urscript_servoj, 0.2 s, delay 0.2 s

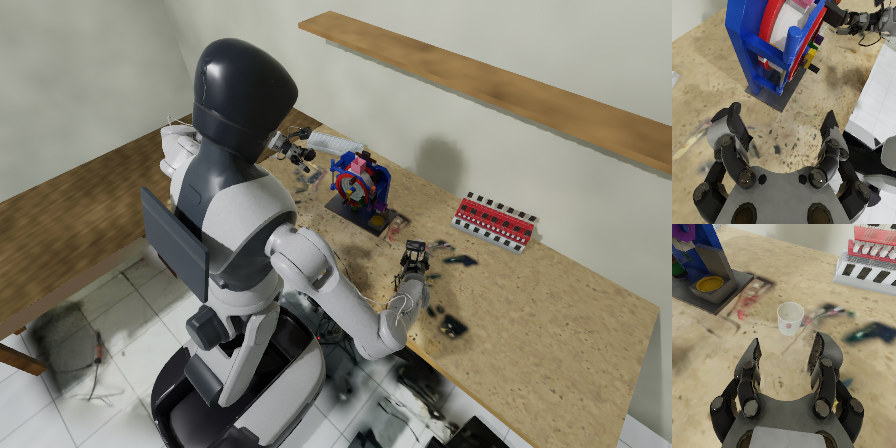R joints -70 -36 48 -72 -45 -15 -17, 503 -323 60, 83 45 -32, 49 -87 4, 70. L joints 50 -26 -46 -93 16 -36 -27, 472 222 231, 40 -75 -53, -81 -56 18, 99. Camera -269 -590 1164, 47 43 -77, 67 -74 0
servoj([-1.2198, -0.6317, 0.8369, -1.2495, -0.7915, -0.2678, -0.2897]) # right
rq_move(108) # right
servoj([0.8760, -0.4523, -0.8038, -1.6199, 0.2790, -0.6332, -0.4791]) # left
rq_move(45) # left

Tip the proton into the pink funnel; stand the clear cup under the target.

servoj([-1.1567, -0.6821, 0.8270, -1.1601, -0.7907, -0.3307, -0.2703]) # right
rq_move(44) # left
